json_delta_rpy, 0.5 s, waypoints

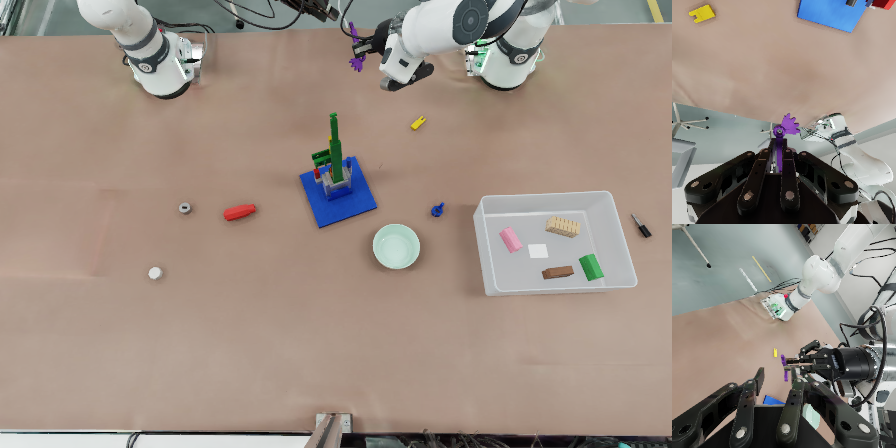R 123 5 347, 4 74 -67, 57 53 62, 43. L 156 78 290, -54 -48 -69, 55 -82 13, 11. Camera 871 50 1022, -35 -4 -94, 0 100 -4

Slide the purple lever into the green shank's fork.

{"right": {"position": {"x": 3.6, "y": 3.1, "z": 15.1}, "rotation": {"roll": 1.5, "pitch": -1.6, "yaw": 0.6}}, "left": {"position": {"x": -12.6, "y": -4.7, "z": 25.0}, "rotation": {"roll": -3.4, "pitch": 1.0, "yaw": 0.2}, "grip": 0.00}}
